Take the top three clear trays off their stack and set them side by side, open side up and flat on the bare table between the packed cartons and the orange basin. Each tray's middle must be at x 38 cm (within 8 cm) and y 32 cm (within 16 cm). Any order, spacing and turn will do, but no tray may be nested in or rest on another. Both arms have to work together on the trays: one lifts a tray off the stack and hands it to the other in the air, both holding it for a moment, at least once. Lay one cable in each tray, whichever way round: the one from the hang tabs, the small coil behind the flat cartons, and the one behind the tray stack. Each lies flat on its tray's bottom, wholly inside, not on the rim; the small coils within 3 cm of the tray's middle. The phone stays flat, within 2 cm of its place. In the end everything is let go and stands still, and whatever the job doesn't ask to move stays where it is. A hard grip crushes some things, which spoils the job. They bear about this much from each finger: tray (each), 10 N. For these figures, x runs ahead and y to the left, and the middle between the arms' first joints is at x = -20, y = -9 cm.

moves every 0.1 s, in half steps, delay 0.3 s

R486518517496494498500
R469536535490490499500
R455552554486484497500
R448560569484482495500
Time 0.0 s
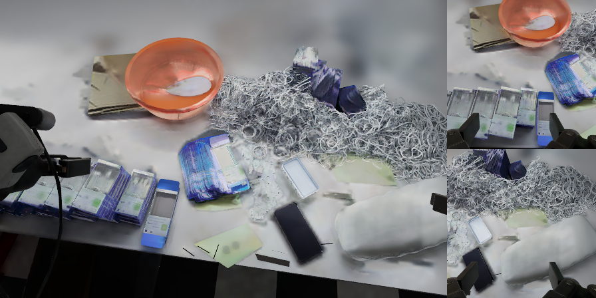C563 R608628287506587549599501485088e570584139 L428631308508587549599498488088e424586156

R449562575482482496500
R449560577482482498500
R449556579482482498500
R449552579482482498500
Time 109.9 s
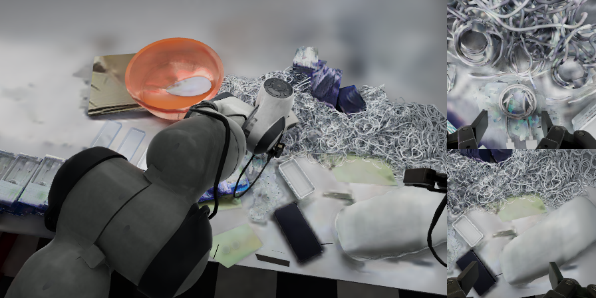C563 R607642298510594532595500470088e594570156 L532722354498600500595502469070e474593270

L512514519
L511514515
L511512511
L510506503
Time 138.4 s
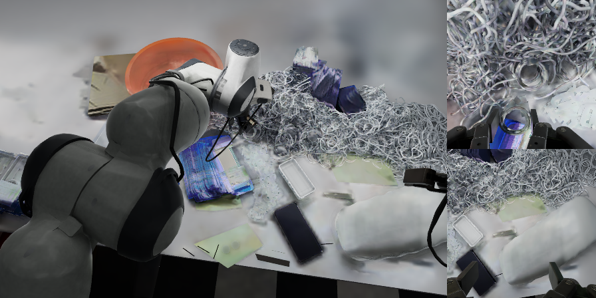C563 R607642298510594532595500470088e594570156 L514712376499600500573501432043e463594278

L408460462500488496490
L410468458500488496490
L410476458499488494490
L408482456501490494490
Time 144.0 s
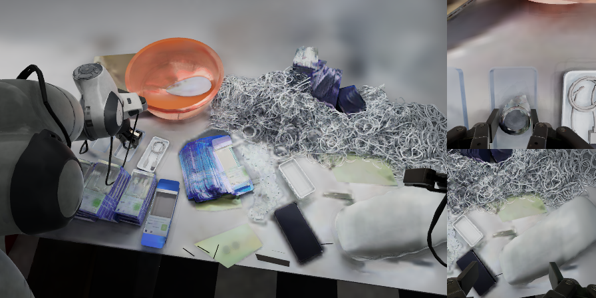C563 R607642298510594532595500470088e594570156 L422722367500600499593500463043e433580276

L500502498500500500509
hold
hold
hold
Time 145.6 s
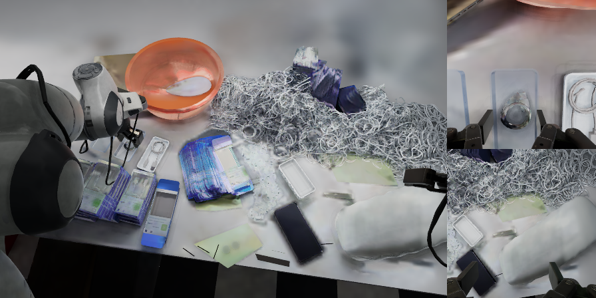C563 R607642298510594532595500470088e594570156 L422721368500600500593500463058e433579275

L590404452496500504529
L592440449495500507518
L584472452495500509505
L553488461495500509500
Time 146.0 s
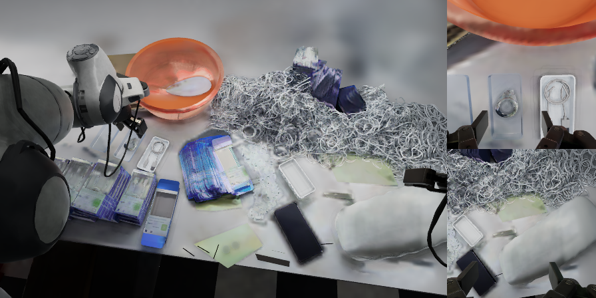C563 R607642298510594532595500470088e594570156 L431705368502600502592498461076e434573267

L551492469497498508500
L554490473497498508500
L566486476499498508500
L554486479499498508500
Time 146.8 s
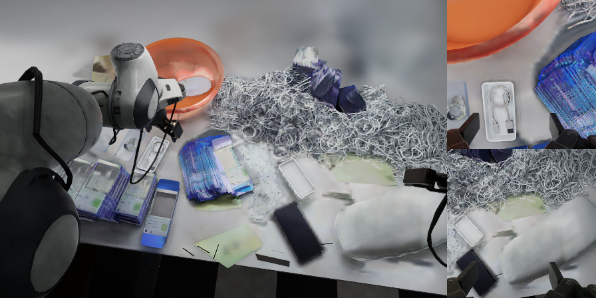C563 R607642298510594532595500470088e594570156 L457701361503600500592498460088e441570261

L558484499499498508500
L560488502499500508500
L571488506499500508500
L555492507499500510500
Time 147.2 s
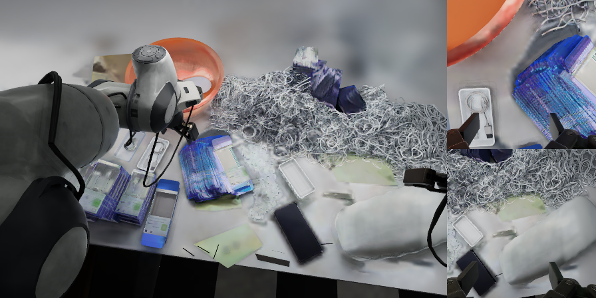C563 R607642298510594532595500470088e594570156 L469701359503600500591497459088e444570261

L559496509499498510500
L563498510499498510500
L573498511499498510500
L557498511499500510500
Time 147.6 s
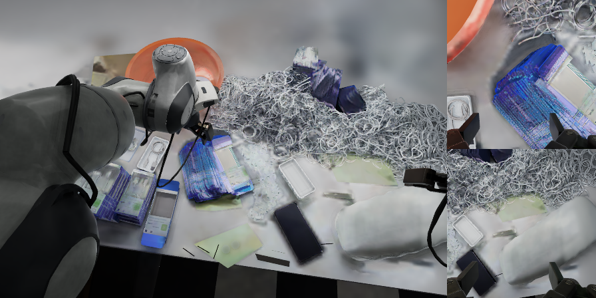C563 R607642298510594532595500470088e594570156 L479699359504600501591497458088e446570261

L559498513499500510500
L564498514499500510500
L572496516499498510500
L558496515499498510500
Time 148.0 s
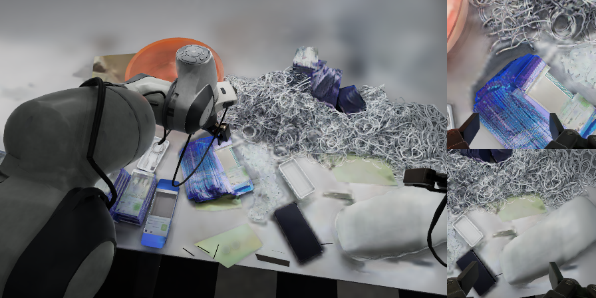C563 R607642298510594532595500470088e594570156 L492699358504600501590497457088e451572262

L562498514499498510500
L564498514499498510500
L574498515499498510500
L558496515501498510500
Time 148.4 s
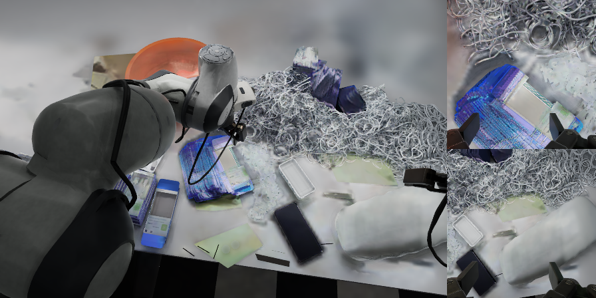C563 R607642298510594532595500470088e594570156 L504699358504600500590497456088e455575264

L562498516501498510500
L564498516501498510500
L574496517501498510500
L558496519501498510500
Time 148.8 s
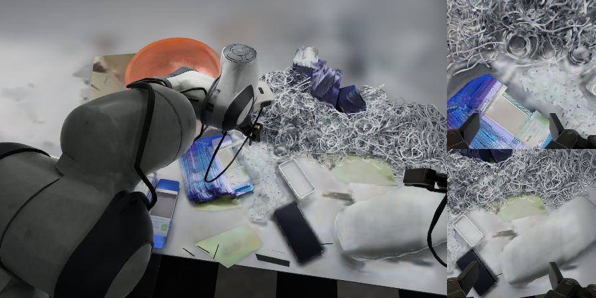C563 R607642298510594532595500470088e594570156 L516700358504600500590496456088e459578266

L562498518501498510500
L564498520501498510500
L574498519501498510500
L558498521503498512500
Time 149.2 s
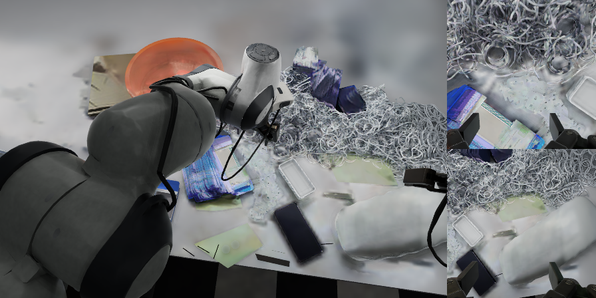C563 R607642298510594532595500470088e594570156 L528699358504600499589496455088e464583268

L562508520503498512500
L562514520503498510500
L562518520503498510500
L554518521503498510500
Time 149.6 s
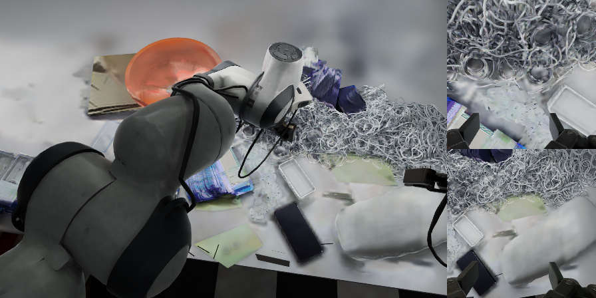C563 R607642298510594532595500470088e594570156 L539700358504600499589496454088e469588270

L534526523503496510500
L516528523503496510500
L502530522503494510500
L494524521503494510500
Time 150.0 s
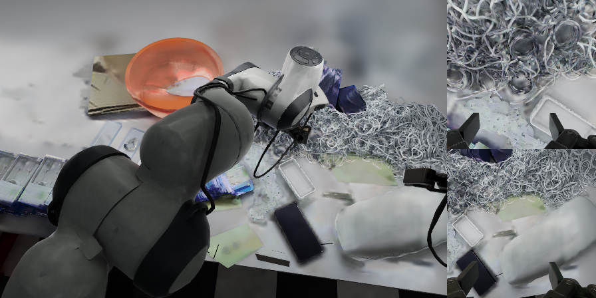C563 R607642298510594532595500470088e594570156 L550703358504600498588496452088e474595272

L494518519503494510500
L493514517505496510500
L495512516505496510500
L495512514505496508500
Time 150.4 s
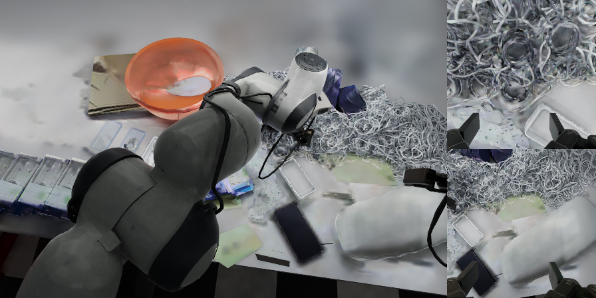C563 R607642298510594532595500470088e594570156 L553708359503600498588496453088e477600273

L495512516505496508500
L493508517505496508500
L494502519505496508500
L494498519505496508500
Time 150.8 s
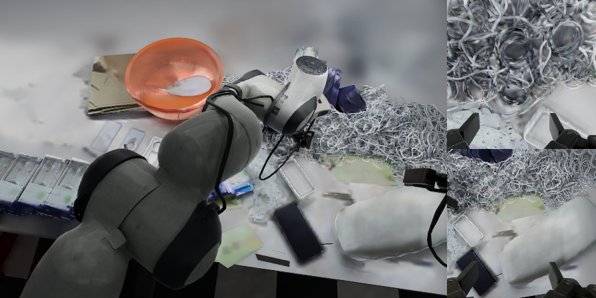C563 R607642298510594532595500470088e594570156 L553711359503600498588497452088e477602274

L493496517505496508500
L492496517505496508500
L491496515505496508500
L491496511503496506500
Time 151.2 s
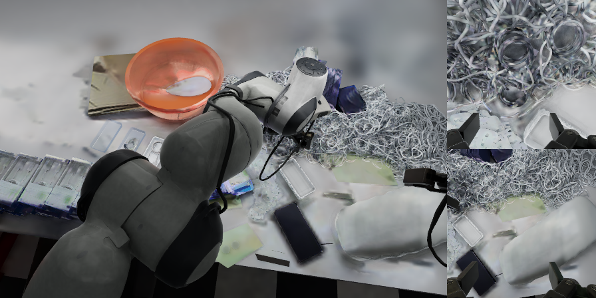C563 R607642298510594532595500470088e594570156 L553712359503600498588497452088e478603274

L493498507
L492498505
L494500503
hold
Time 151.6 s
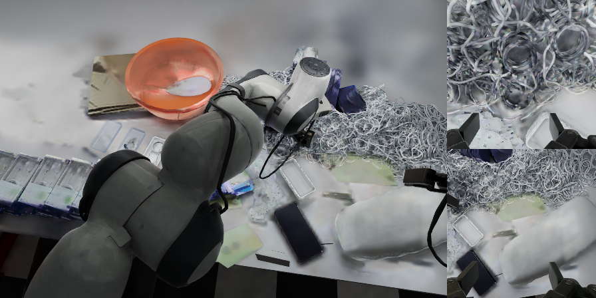C563 R607642298510594532595500470088e594570156 L553711360500600500589500454088e478604275

hold
hold
hold
hold
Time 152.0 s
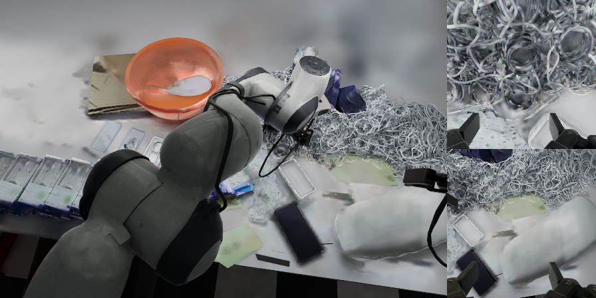C563 R607642298510594532595500470088e594570156 L552711361499600500589500454088e478604275

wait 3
L500504500500498502478
L502510502500496502478
L505516506502494500479
L507520507502494500493
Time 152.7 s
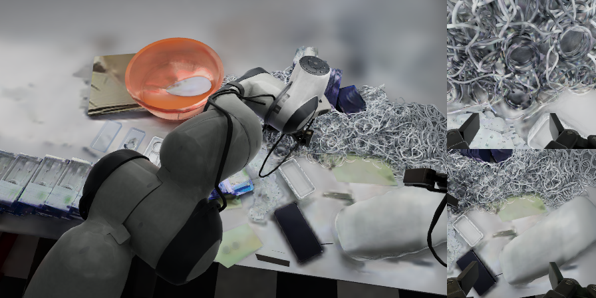C563 R607642298510594532595500470088e594570156 L552711361500600499589500454088e478605275

L511520509502492500500
L511516511502494500500
L511516511504494500500
L511516511
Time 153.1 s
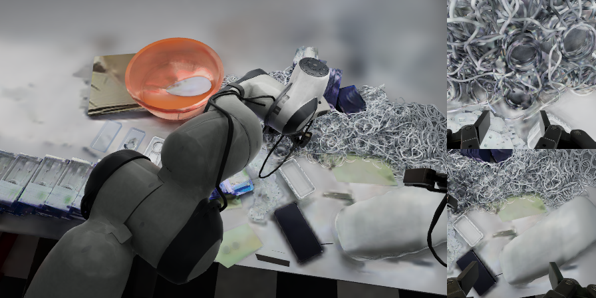C563 R607642298510594532595500470088e594570156 L552713360499600498590500456066e478606276

L511518509
L511520511504496500500
L513520511
L513520511
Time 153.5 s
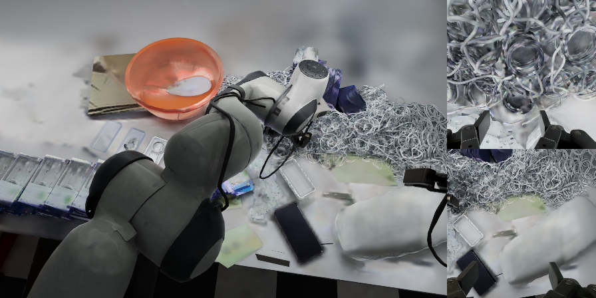C563 R607642298510594532595500470088e594570156 L552716361499600498591500458066e479608276

L513520511
L511522509
L511522509
L511522509
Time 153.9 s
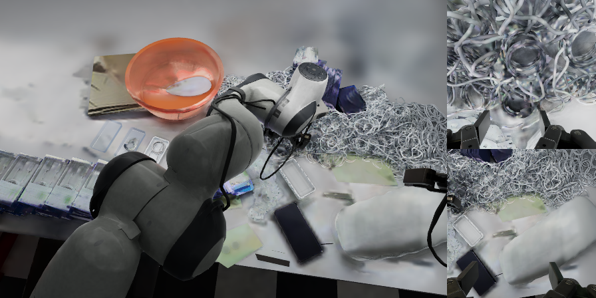C563 R607642298510594532595500470088e594570156 L553718361499600498591500459066e479610277

L511522509
L511520509
L511520509
L511520509
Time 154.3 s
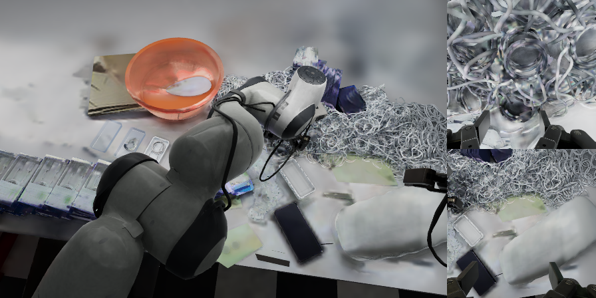C563 R607642298510594532595500470088e594570156 L553721361499600498591500460066e480612277

L511520509
L511520509
L511514509
L511510509
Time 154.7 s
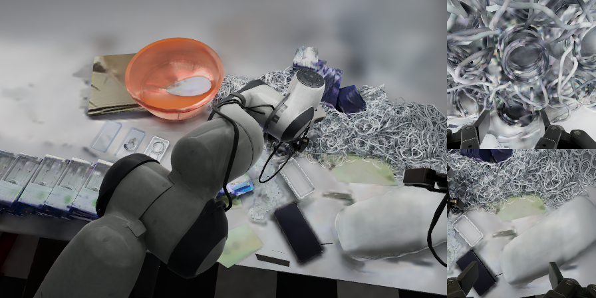C563 R607642298510594532595500470088e594570156 L553724361499600498591500460066e480613278

L509504509
L509502509
L509500509
L509502509
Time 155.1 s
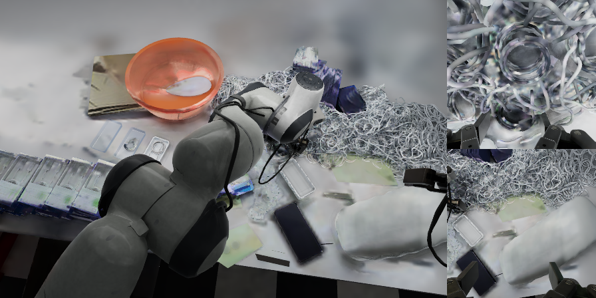C563 R607642298510594532595500470088e594570156 L553726361499600498591500460066e480614278

L507502507
L503502506
L500502504
hold
